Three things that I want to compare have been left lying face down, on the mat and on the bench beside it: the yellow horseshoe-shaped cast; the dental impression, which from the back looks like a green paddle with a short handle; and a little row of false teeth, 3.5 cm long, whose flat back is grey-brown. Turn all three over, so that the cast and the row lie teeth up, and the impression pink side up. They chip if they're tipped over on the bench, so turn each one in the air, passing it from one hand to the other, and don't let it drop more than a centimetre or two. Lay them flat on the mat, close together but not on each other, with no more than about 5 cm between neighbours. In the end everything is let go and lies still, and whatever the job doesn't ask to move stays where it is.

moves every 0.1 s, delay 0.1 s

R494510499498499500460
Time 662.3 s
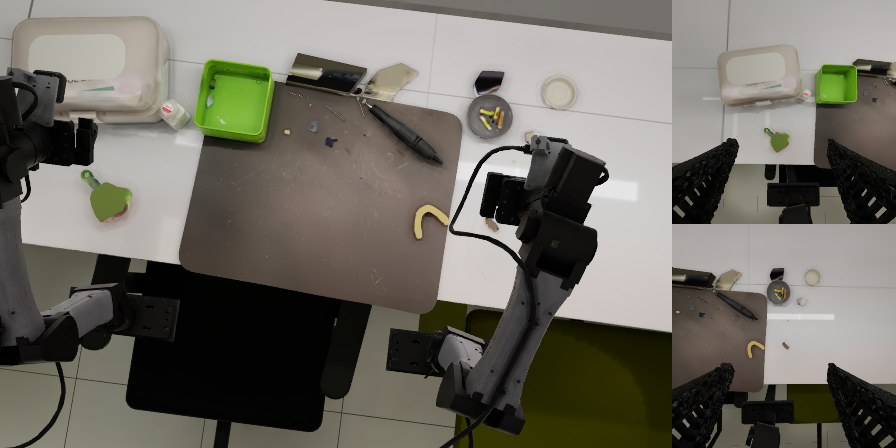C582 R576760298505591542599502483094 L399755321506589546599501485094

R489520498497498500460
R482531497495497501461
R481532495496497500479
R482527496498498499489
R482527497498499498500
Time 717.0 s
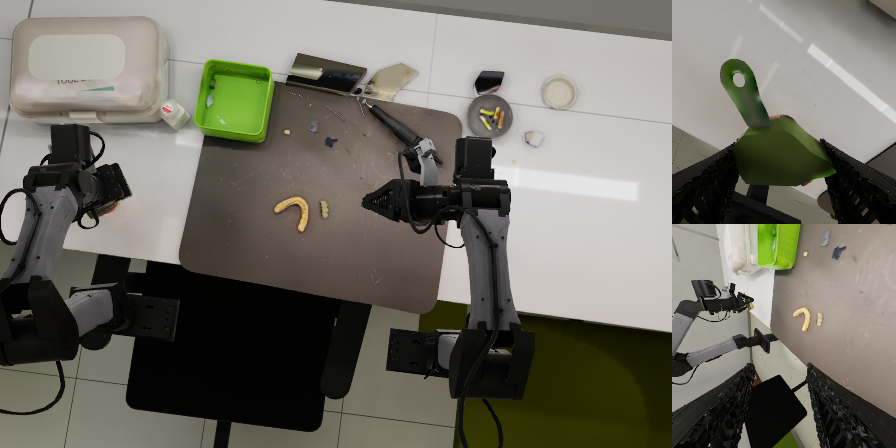C582 R519790298416554507554584497053 L392818306494599508591502541077

R486499510498501511500 L540474492502514477490
R488500507498501509500 L536476495503512480490
R487500508497501510500 L541475499505512478490
R486499509498501510500 L547476500506513476490
R488499508498501509500 L542480500505512479490
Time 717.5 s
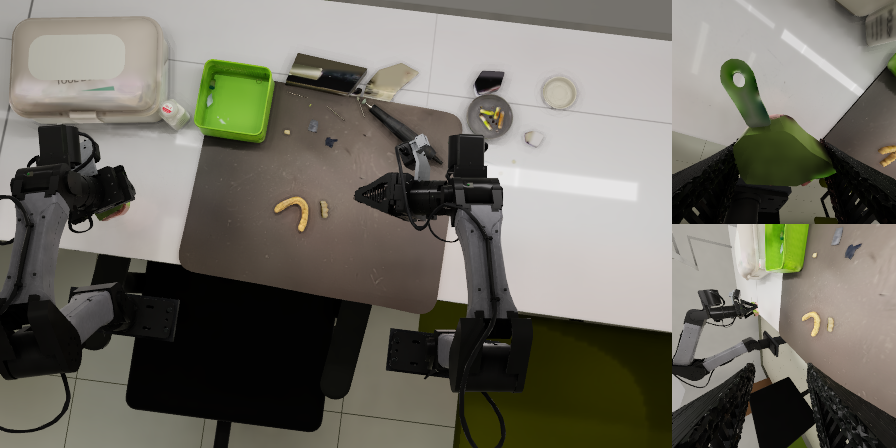C582 R515791300411546507545589494053 L401812303515598508593483534077

R488500508498501510500 L547478500507512477490
R487499510498501511500 L551476499508513475490
R488499509498500509500 L545478500507511478490
R487499509498500510500 L548478498507512476490
R487498510499501510500 L551478497506512474490
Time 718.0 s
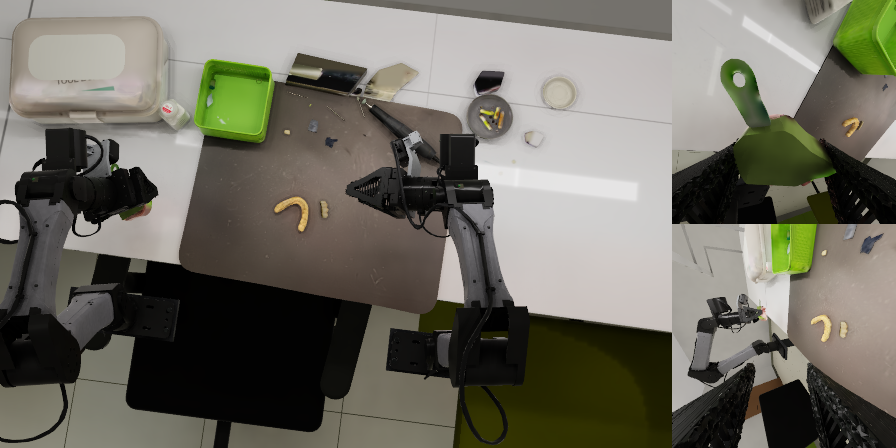C582 R511793303408538508537592489053 L413808303537592511589462524077

R489499508499501509500 L545480497506511477490
R487498509499501510500 L548479497506511475490
R486497511499501511500 L551479496507511473490
R488497509500500509500 L545481497507509476490
R488496511500500509500 L547478499507509474490
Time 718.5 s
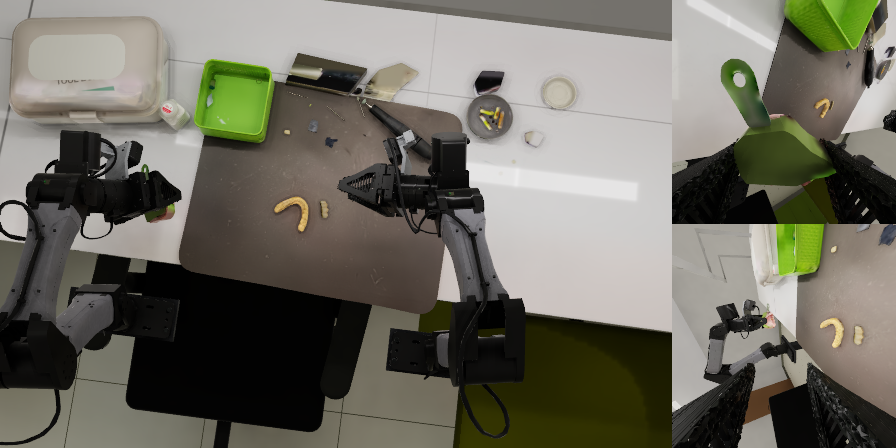C582 R507794305405529509527595484053 L426804301556582507581443514077

R487494513500500510500 L550475500508509472490
R488495510501500509500 L545477501508509475490
R487496509500500509500 L547475500508509473490
R487493511501501510500 L550471501509510471490
R488493510502500509500 L543473500508509474490
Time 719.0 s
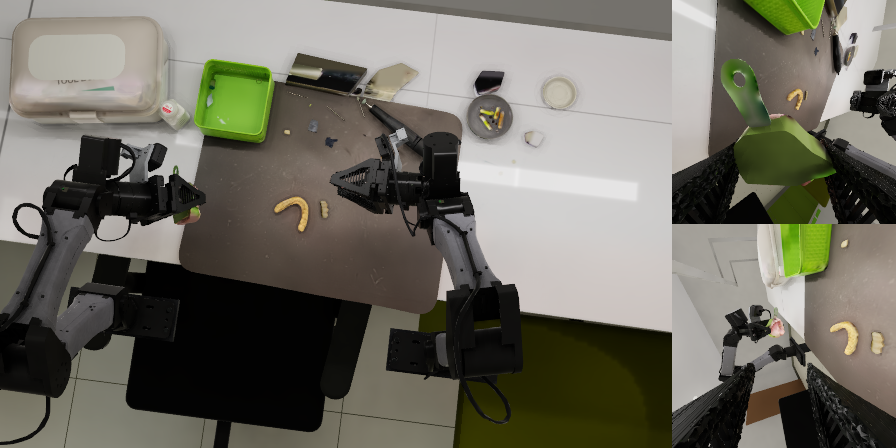C582 R504795307403521510519596479053 L437801300571570506570429508077

R488492510503500509500 L545470499509510472490
R487489511503501509500 L548467500510510470490
R489490508504501508500 L543469498509510473490
R489490507504501507500 L545465498510511472490
R490489508504501508500 L547461500511511470490
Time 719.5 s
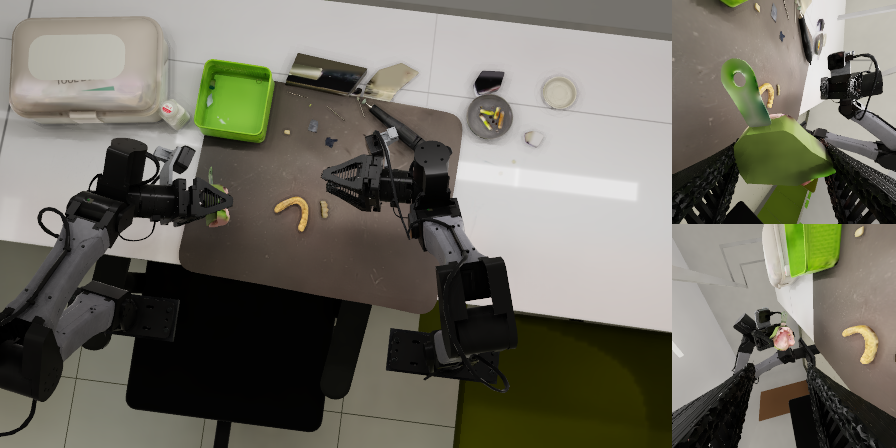C582 R499797309401512510509596474053 L451800298585552502552415502077

R491490508505501506500 L541465497511511473490
R492492507504502506500 L542465496510512473490
R493491506504503505500 L540465497511512473490
R493492506504503505500 L539466495511513474490
R494494506504503504500 L534467493512512475490
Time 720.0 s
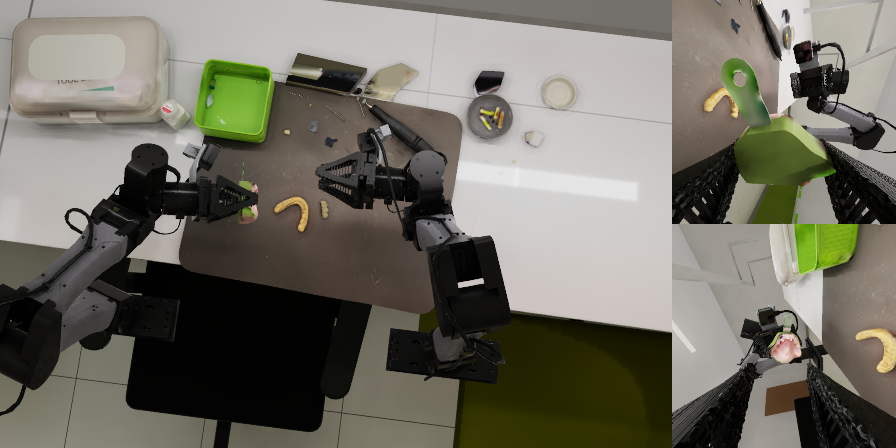C582 R496796310400504509502596473053 L466796299595530499530405497077

R494494507504504503500 L529466494513511477490
R495495507504504502500 L524467491513510479490
R496496508504505502500 L520469490513510481490
R497497509503505502500 L515472489512509483490
R497498509503505501500 L513476489511508486490
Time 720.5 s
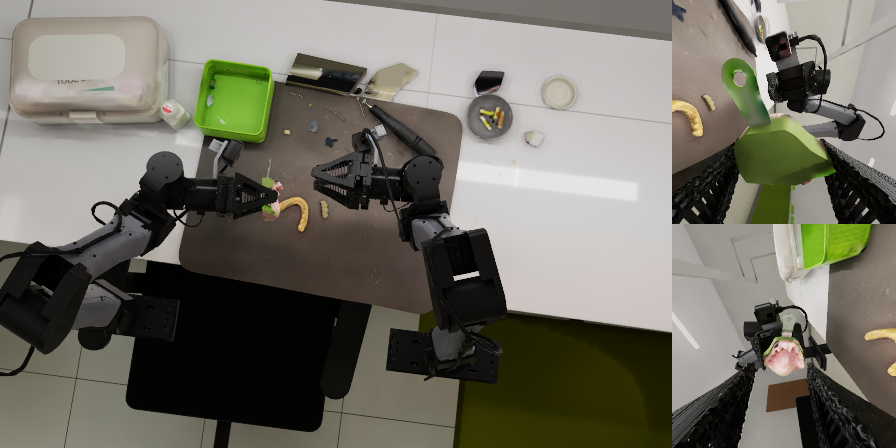C582 R494795309400502507500596473053 L475792300599513495513401493077

R496498509503505501500 L512479487510508488490
R495498509504505501500 L512482487510507490490
R495498510504505501500 L512484488510507490490
R496498510503505501500 L509485490509506491490
R497497510503505501500 L507485493509505492490
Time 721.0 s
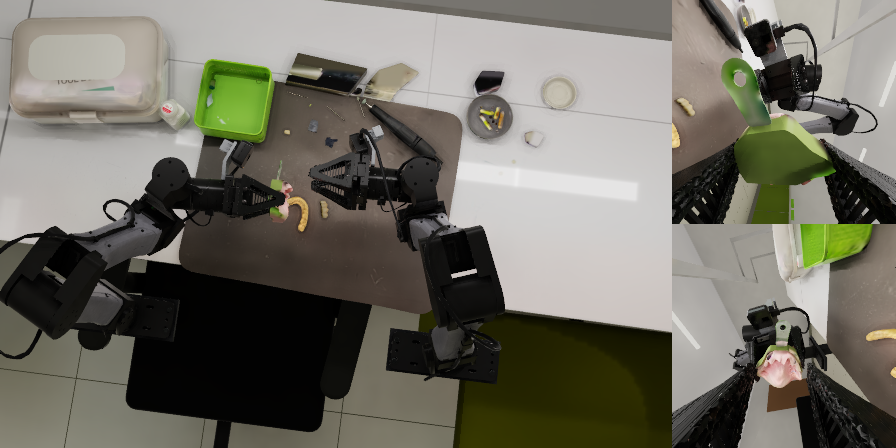C582 R493795309400502507500596473053 L479791299599507491506401491077

R498496510504505501500 L505484494510504493490
R498496510504505501500 L504484493510504493490
R498496510504505501500 L504485493509504493490
R499496509504505501500 L504485493509504493490
R499497507503503501500 L503487495508503494490
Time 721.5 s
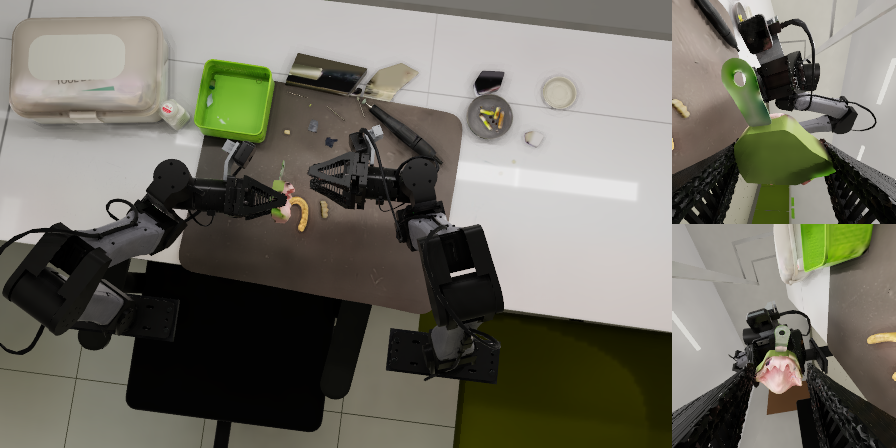C582 R492795310400501510499596473053 L480790298599505490504401489077

R500497505502502500500 L502489496507503495490
R500498503 L501491497506502496490
R499497502 L501494497504502498490
R499498501 L500496499
hold
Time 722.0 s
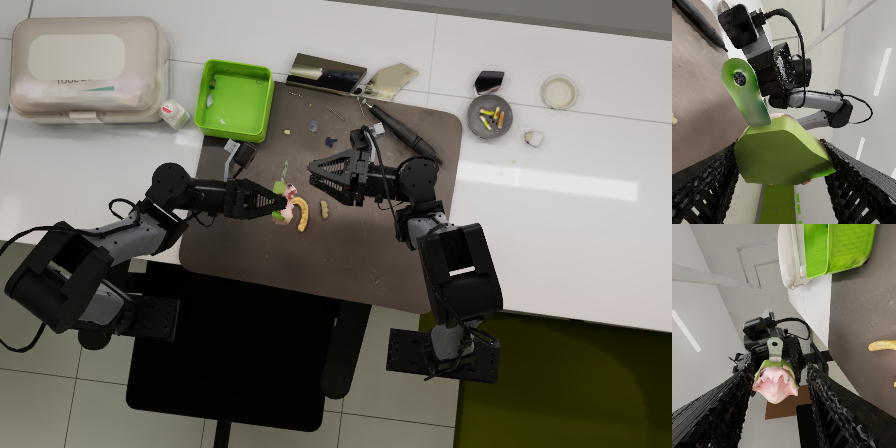C582 R492795312401501512497597475053 L481787297599501489499401484077

hold
L500498501
L500498502
R500498499 L500499502
R500497499 L500499501
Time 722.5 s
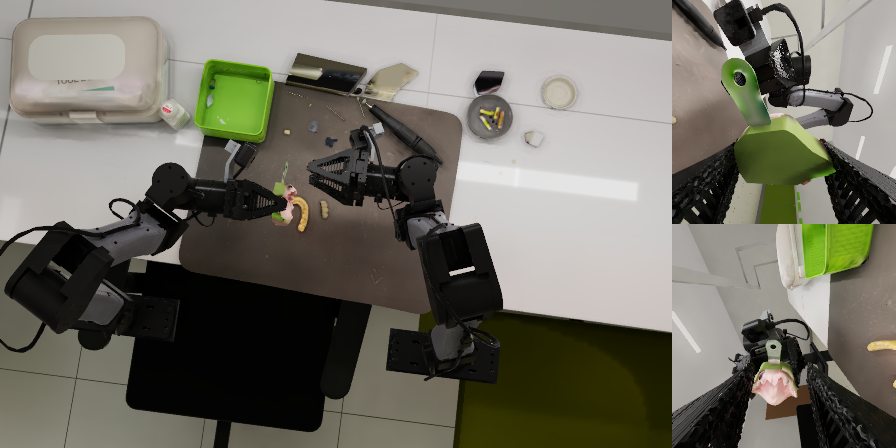C582 R492795312401501512498597474053 L481787297599501487499401483077

R500497499
R500497499
R500496499
R500496499
R500497499
R500497499
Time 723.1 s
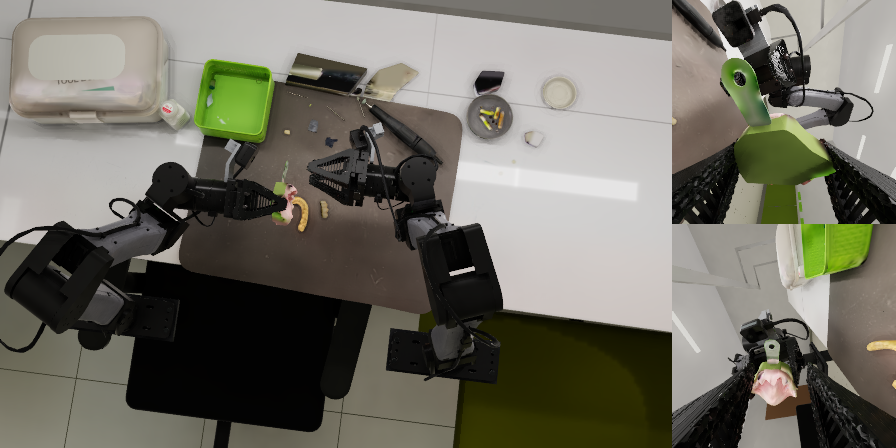C582 R492795312401501512498597474053 L481787297599501487499402483077

R500498499
hold
hold
hold
hold
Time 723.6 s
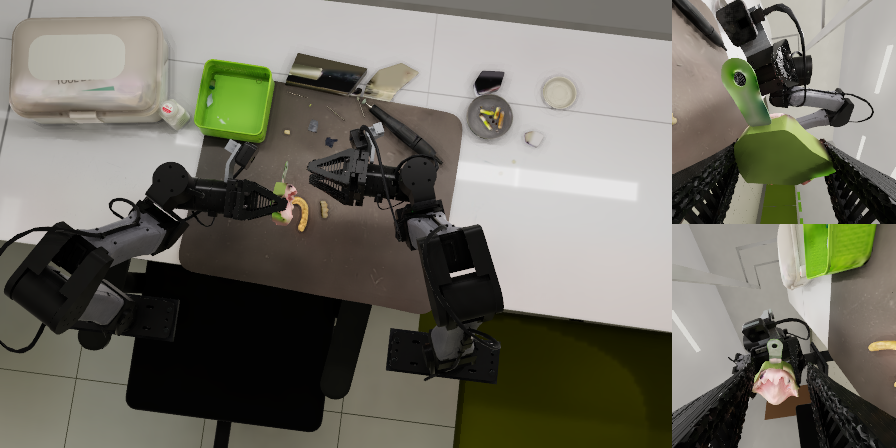C582 R492795312401501512498597475053 L481787297599501487499401483077

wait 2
R493496502
R487493504499499499500
R488493505
R488496506
R489502506497502498500
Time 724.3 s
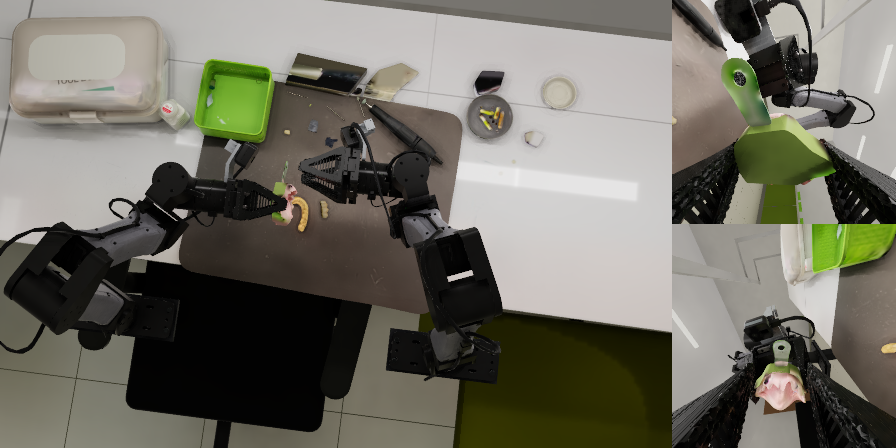C582 R489792312400501509499597477053 L481787297599501487499401483077

R488504506496503498500
R492504506497503498500
R494504507498503498500
R495503508498503499500
R494502507499503499500
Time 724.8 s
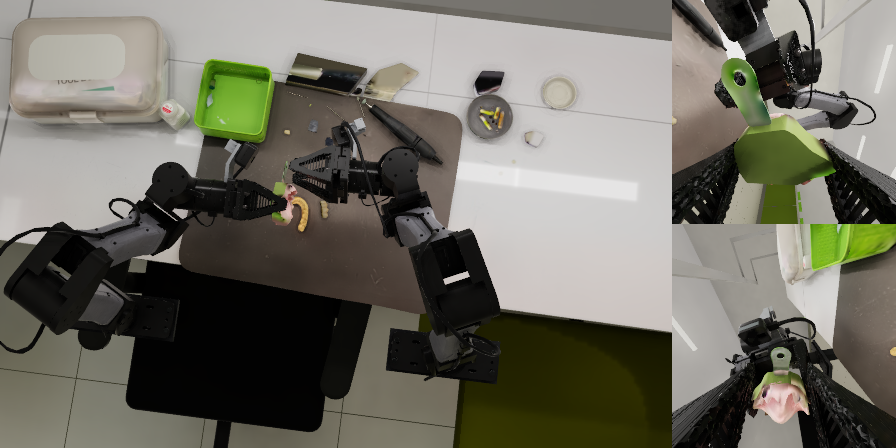C582 R485792312400503508500597474053 L481787297599501487499401483077

R493503505499503499500
R493504504498503499500
R494504504499503499500
R497503505499503499500
R499503506499503500500
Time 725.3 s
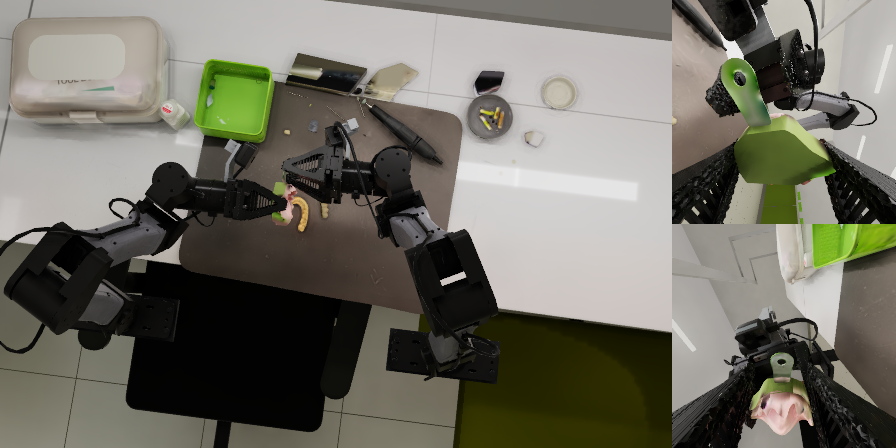C582 R482792311400503508501597474053 L481787297599501487499401483077

R500503506499503500500
R500503505
R500502505
R500502504
R500502503
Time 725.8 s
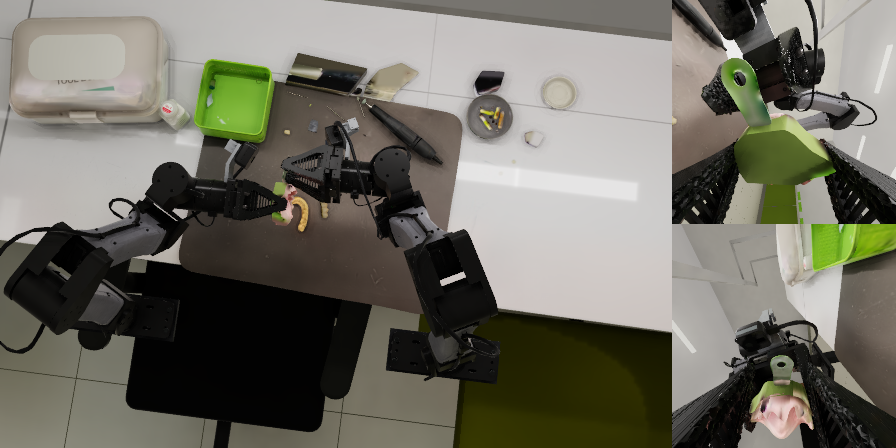C582 R482792312401503510501597474053 L481787297599501487499401483077

R500502502
R500502501
R500502501
R500502500
R500503500
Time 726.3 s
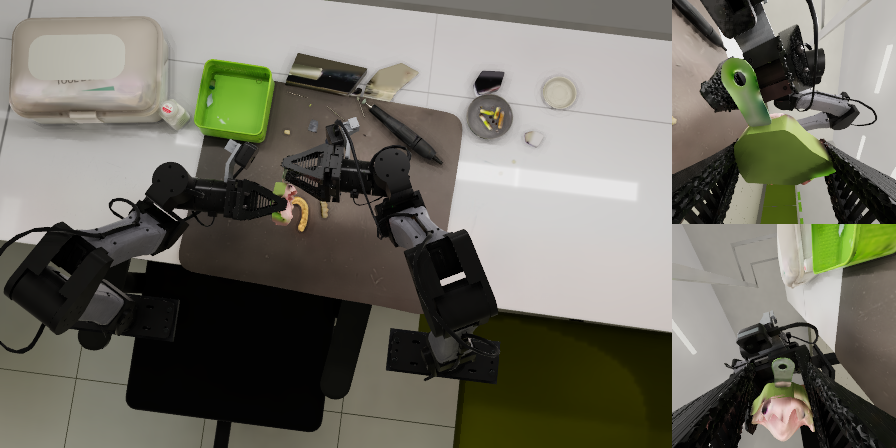C582 R482792313401503511500597474053 L481787297599501487499401483077

R500503500
R500504500
R500503500
R500502500
hold
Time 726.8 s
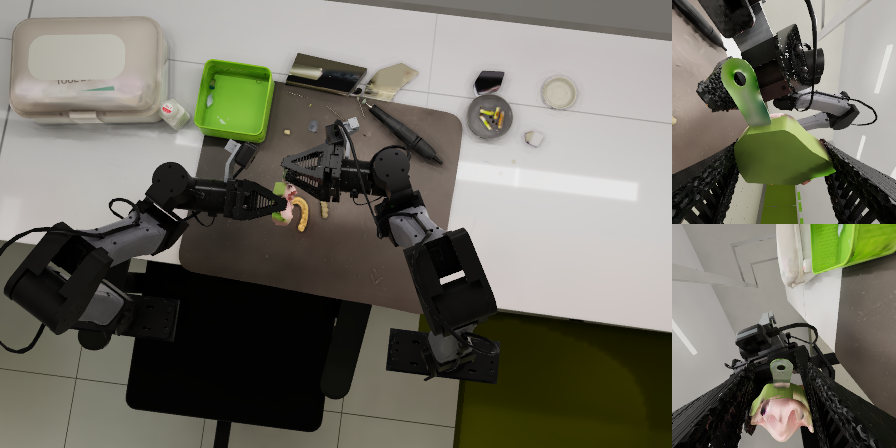C582 R482792313401503511500596473053 L481787297599501487499401483077

hold
R500501500500500500460
R500501500500500500460
R500500500500500500467
R500500500500500500480
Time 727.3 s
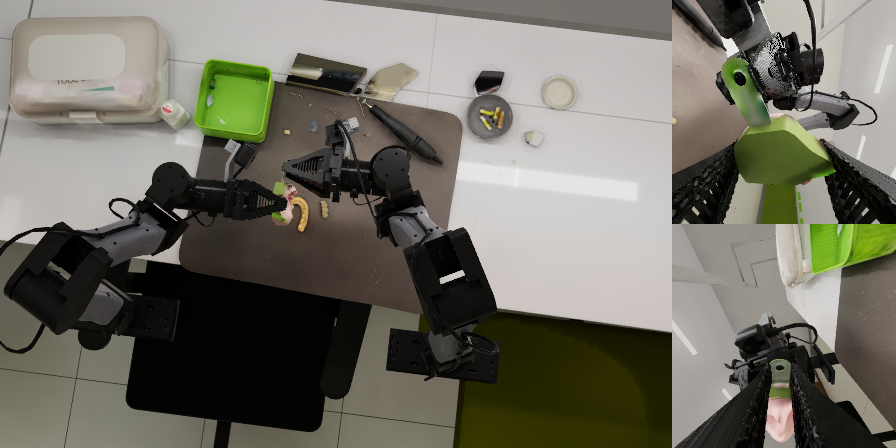C582 R482792313401503511500596473021 L481787297599501487499401483077

R500500500500500500480
R500500500500500500480
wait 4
L500500500500500500517
L500500500500500500517
L500500500500500500516
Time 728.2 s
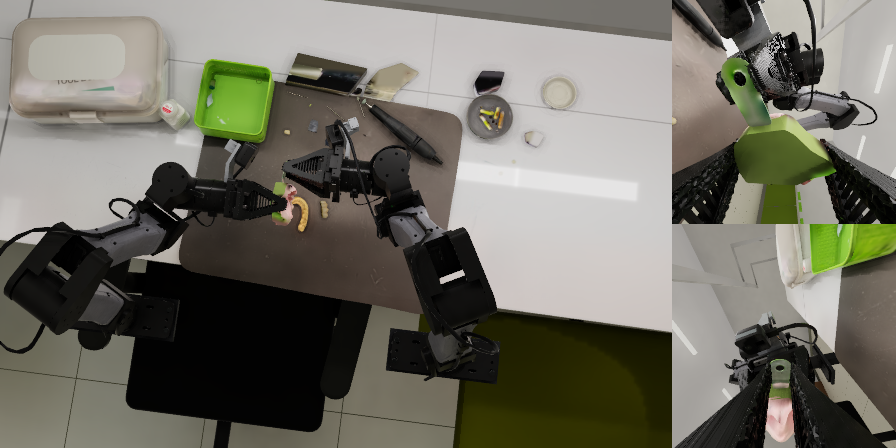C582 R482792313401503511500596473021 L481787297599501487499402483085

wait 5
L489501502
L478501503
R507501497499501496490 L469501503500500507500
R515504495497502491490 L463504500500501514500
R522508491495504484490 L460509496500503521500
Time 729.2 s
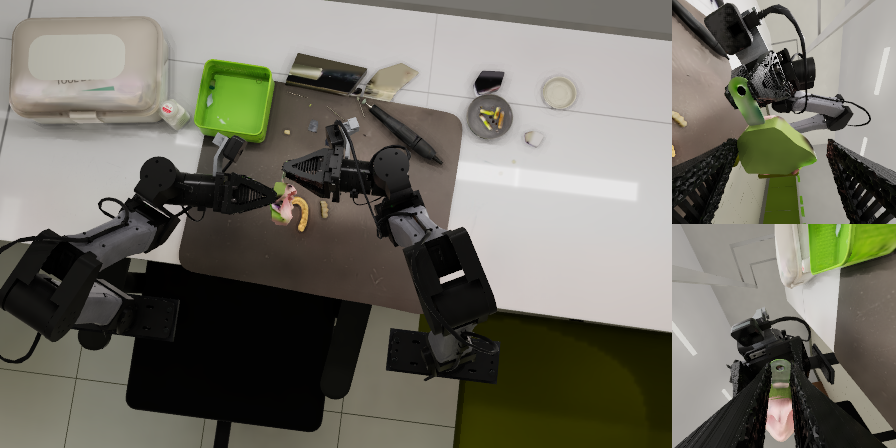C582 R482793313401505511502596472021 L475784300600503491501402480093

R526510487493505479490 L460514497498505525500
R528515485491506476490 L458524497494505530500
R528523483488506473490 L452528494491505533500
R528527482487506472490 L445523491492505534500
R530527480486506471490 L440517490493505535500
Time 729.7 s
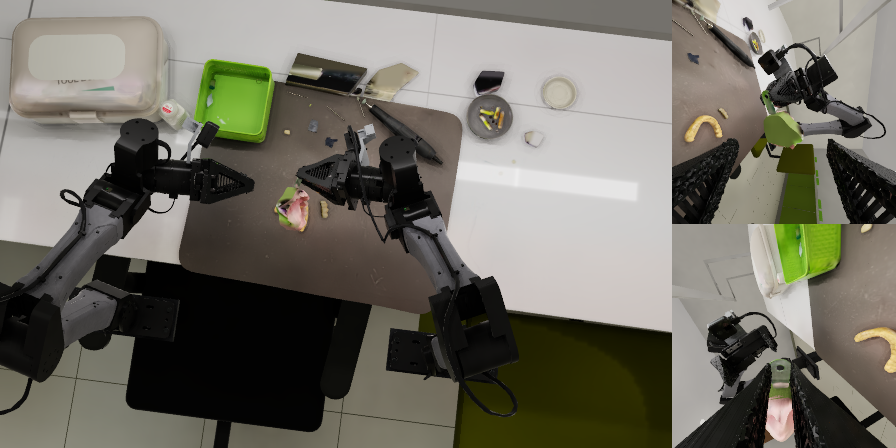C582 R489795310406529517522591466021 L464782305597524494522406473093

R531524478487506471490 L437517489493504537500
R531521477487506472490 L437520486491504537500
R531519476488506472490 L443520481489505534500
R531518475488506473490 L453519476488506528500
R531516475488506473490 L472519472487507518500
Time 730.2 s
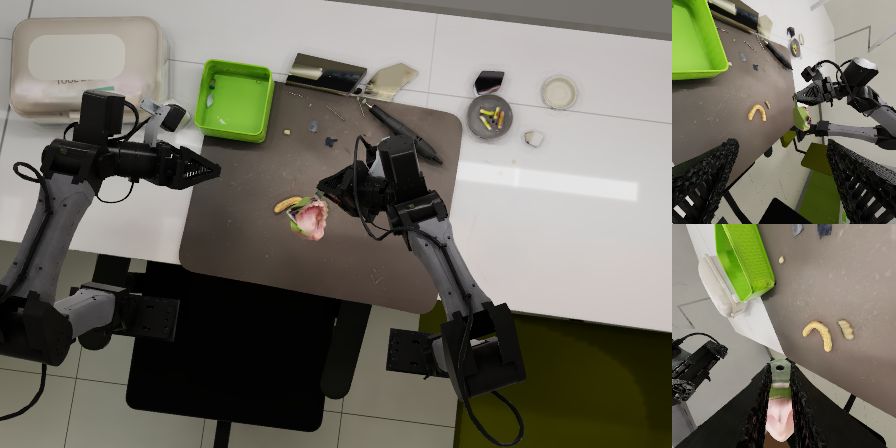C582 R499804306424562519547573450021 L447780311583556500553421468093

R529514474488505473490 L485517474486505510500
R528513474488505473490 L492513479488504505500
R529512474488505473490 L495509485489502503500
R529516475488506473490 L496507487490502502500
R529519476487507473490 L497506489490501501500
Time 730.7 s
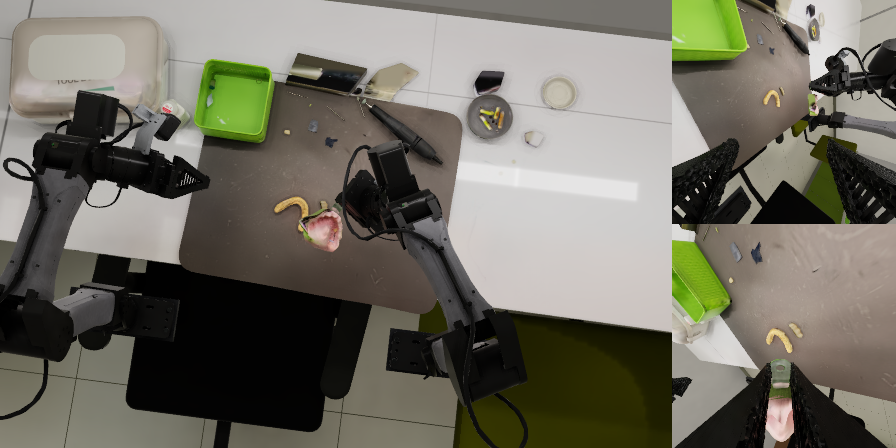C582 R508809301449584516563549440021 L442783307576565495561427468093

R526524478486508473490 L498505490491501500500
R524528480485509472490 L499502492494500500500
R521531482485510472490 L500500494496500499500
R519528484486510473490 L500499497
R517519486488509479490 L500499498
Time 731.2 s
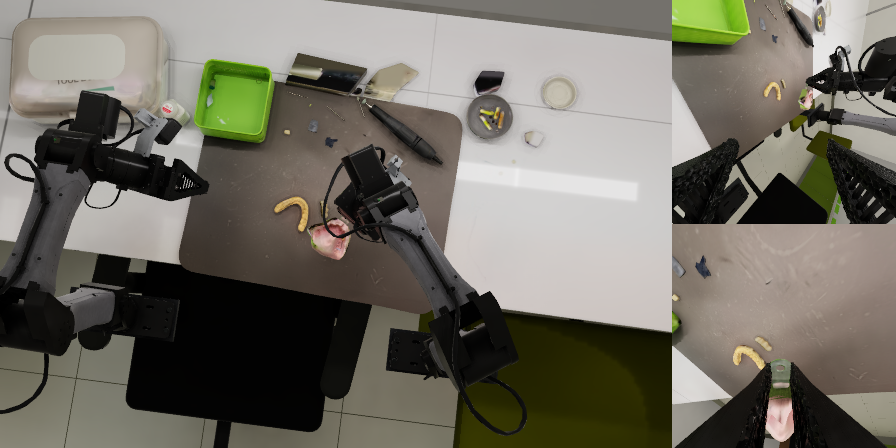C582 R512818298477597509570523432021 L441785305575566489561426473093

R517515487490508481490
R516513486490507483490 L502498500
R514510485491505486490 L502498500
R514510484492504489490 L502499500
R514509484493503492490
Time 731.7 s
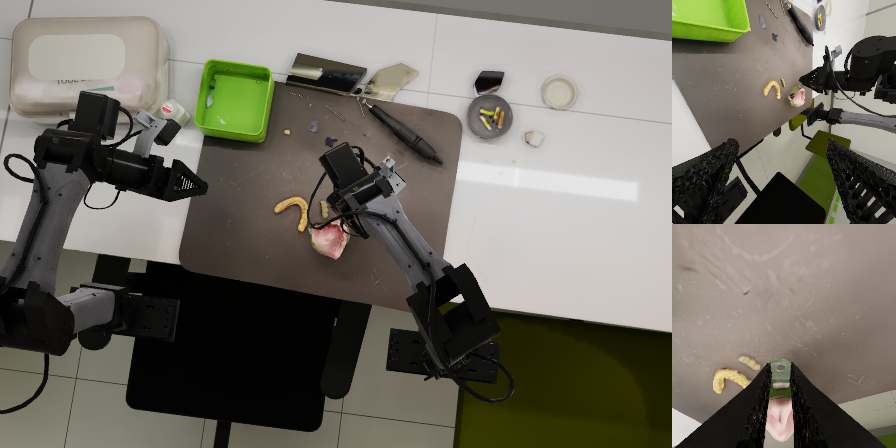C582 R513824298493600505568508427021 L441785304575565489561425474093

R513510485493503493490
R513513484493502494490
R512514484493502494490
R512515484493501495490
R512514483493501494490
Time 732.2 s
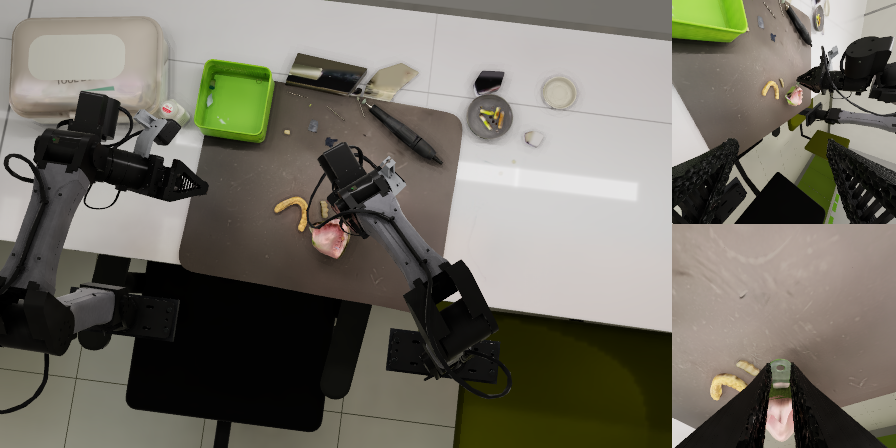C582 R513825299495600505567507426021 L441784304576565489560425474093

R513513482493501494490
R513510482493501494490
R513509482493501495490
R513509481493501495490
R513509481493501495490
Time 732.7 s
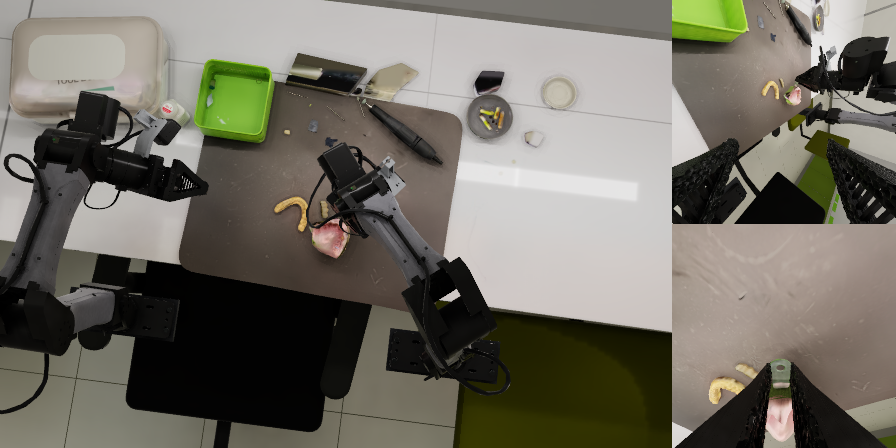C582 R513826299495600505567507426021 L441784304576565489560425474093

R511507484493501495490
R508503489495501496490
R506502492496501497490
R504501494497501498490
R503501496
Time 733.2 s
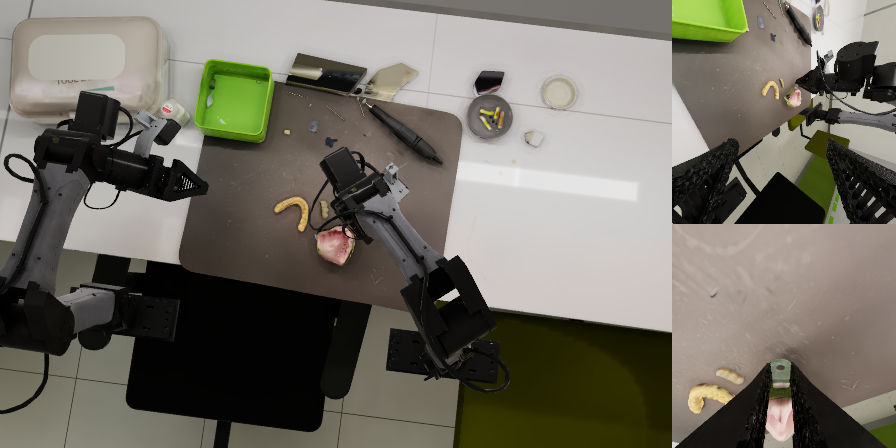C582 R516828295499600501566501425021 L441784304576565489560425474093

R501500497
R501500499
hold
hold
R499503502
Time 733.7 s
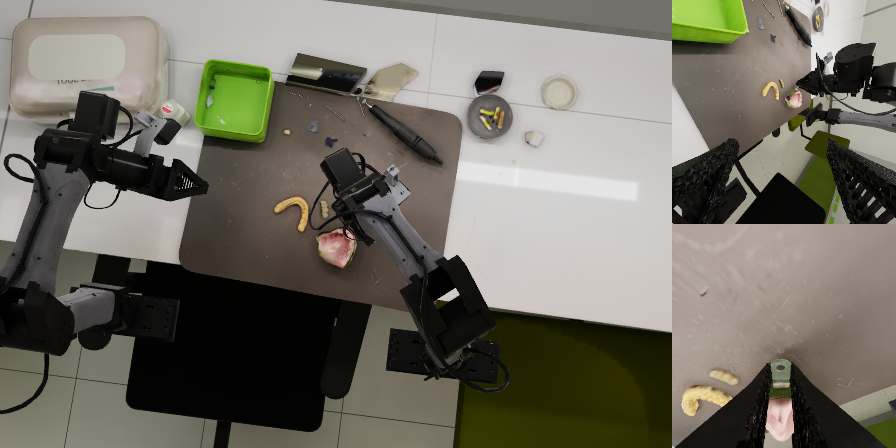C582 R516828294500600499566499425021 L441784305576565489560425474093

R498505503
R498508504
R497508505
R496508506
R496509506503500502490
R496510506503500502490
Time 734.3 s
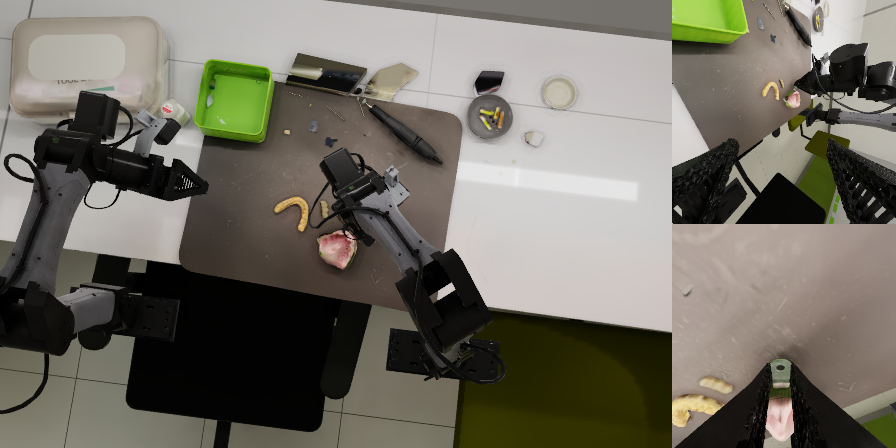C582 R517831294502600496566496425021 L441784305576565489560425474093

R496511506503500502490
R500500500500500500490
R500500500
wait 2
R500500500500500500515
R500499500500500500515
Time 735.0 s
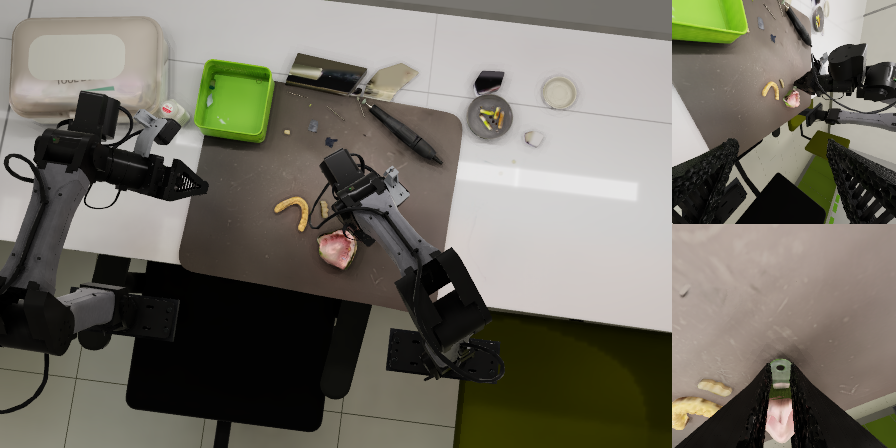C582 R517832294502600497566497425021 L441784305576565489560425474093

R500499500500500500513
hold
R499487501
R499474501
R500454500501500501540
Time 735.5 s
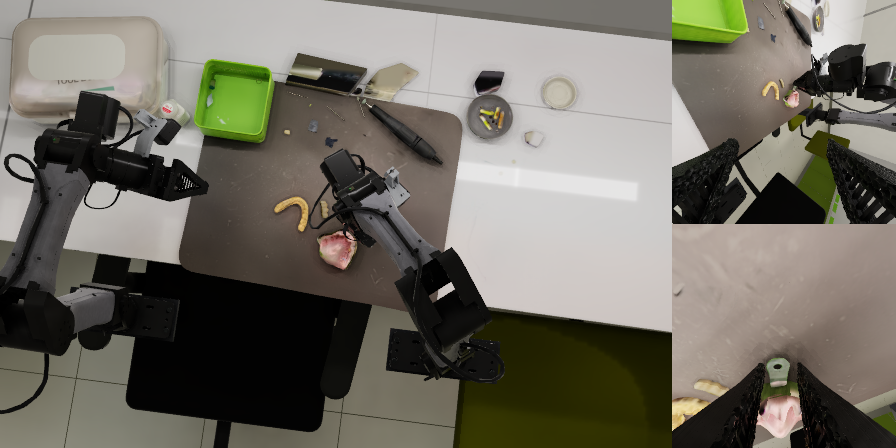C582 R517831293503600495566494425034 L441785305576565489560425474093

R500436499503500502540
R508429487504500502539
R516431474503500502520
R520448467501500500510
R519462470
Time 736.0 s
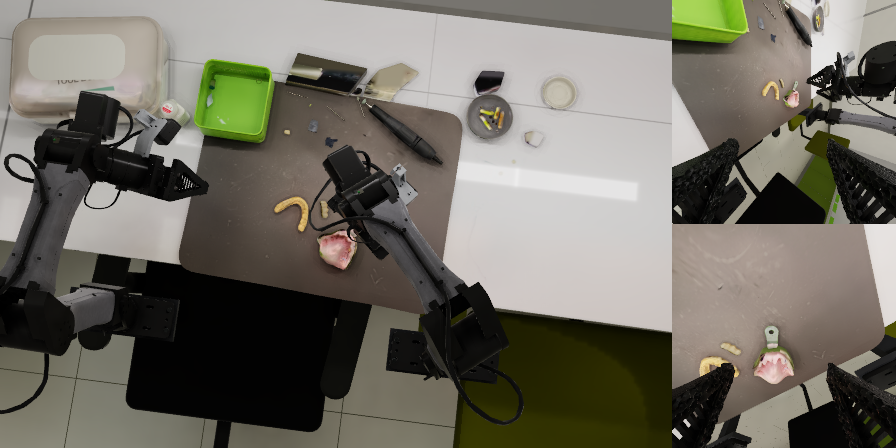C582 R519812289501600497566497425093 L441785305576565489560425474093

R513478481
R507488489
R504492495
R502493498
R502493499
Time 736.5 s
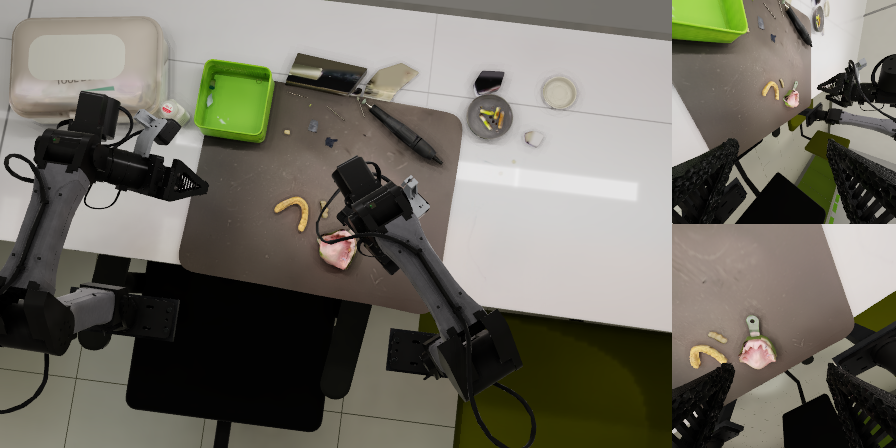C582 R523806283502600494565494425093 L441785305576565489560425474093

R501493500
R501494500
R501496500
hold
hold
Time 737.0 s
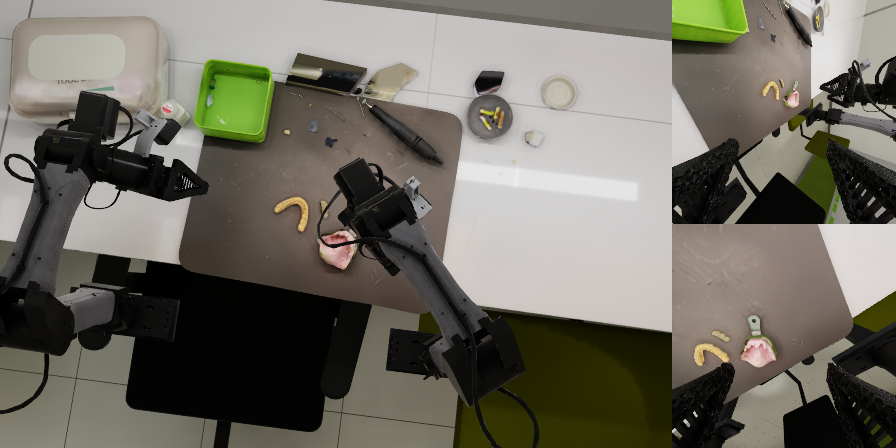C582 R523804283502600497566497425093 L441785305576565489560425474093

hold
hold
hold
hold
hold
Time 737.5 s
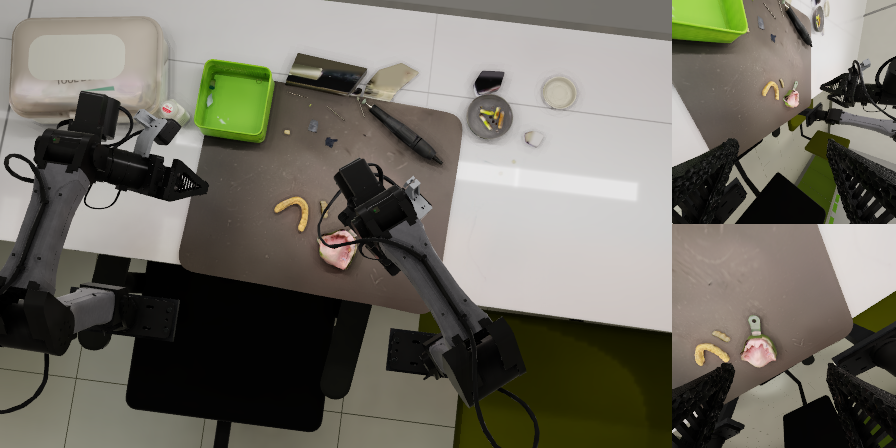C582 R523804283502600497566497425093 L441785305576565489560425474093

hold
hold
hold
hold
hold
